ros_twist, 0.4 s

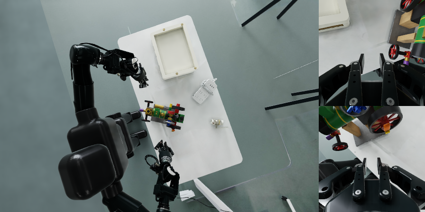R 297 -107 186, 9 50 -86, 63 -70 -34, 27. L 321 301 221, 23 -30 -93, -28 -93 23, 33. Camera 334 84 1414, 1 4 -100, 95 -32 0

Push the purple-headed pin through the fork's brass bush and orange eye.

right_twist: {linear: {x: 0.033, y: -0.135, z: 0.043}, angular: {x: -0.17, y: -0.12, z: -0.17}}
right_gripper: {position: 0.029}
left_twist: {linear: {x: 0.073, y: 0.096, z: 0.067}, angular: {x: 0.21, y: -0.23, z: 0.21}}
left_gripper: {position: 0.034}
